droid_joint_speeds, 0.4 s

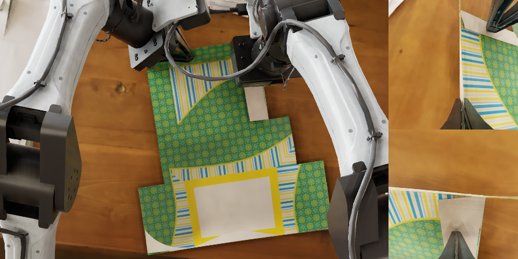R joints 19 130 112 -71 -12 7, 410 -53 61, -6 20 -98, 20 -96 -21, 0. L joints -8 139 118 -73 44 63, 437 50 65, -14 -68 -72, -90 -20 37, 2. Camera 153 21 951, 19 1 -98, 5 -100 0

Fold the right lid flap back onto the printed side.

[0.00, 0.00, -0.04, 0.05, 0.00, 0.00, 1.00, 0.01, 0.06, 0.01, 0.02, 0.01, 0.01, 1.00]
